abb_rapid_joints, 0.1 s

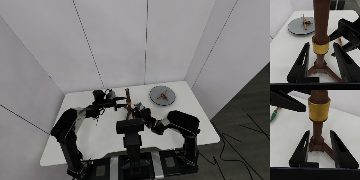R joints 52 109 -35 -63 -18 3, 318 -18 124, 82 54 -19, 55 -84 0, 43. L joints -25 109 -57 -35 -57 17, 341 29 173, 13 -98 -17, -99 -13 -1, 48. Camera -122 -13 809, 66 -4 -75, -10 -99 -3
T_ROB_R: MoveAbsJ [52.2,109.2,-34.7,-62.8,-18.4,3.2], vmax, fine, tool0;
T_ROB_R: g_MoveTo 42.8;
T_ROB_L: MoveAbsJ [-25.0,109.4,-57.0,-35.2,-56.6,17.3], vmax, fine, tool0;
T_ROB_L: g_MoveTo 48.3;

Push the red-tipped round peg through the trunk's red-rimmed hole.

T_ROB_R: MoveAbsJ [49.9,103.6,-34.9,-51.7,-19.0,9.8], vmax, fine, tool0;
T_ROB_R: g_MoveTo 42.1;
T_ROB_L: MoveAbsJ [-23.1,103.3,-47.4,-43.4,-53.3,12.8], vmax, fine, tool0;
T_ROB_L: g_MoveTo 48.5;
